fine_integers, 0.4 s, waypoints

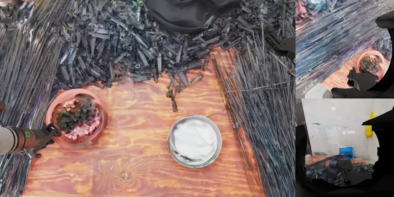R 516 -314 250, 92 27 -29, 28 -96 -2, 62. L 282 258 47, 19 -19 -96, 67 -69 26, 22. Camera 159 -5 908, 27 1 -96, 2 -100 0
51641,-31387,25028,-23659,-3143,-17426,6200,28196,25789,4675,26770,10917,1496,2246

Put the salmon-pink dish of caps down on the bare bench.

51641,-31387,25028,-23659,-3143,-17426,6200,28111,25908,4647,26729,11038,1501,0
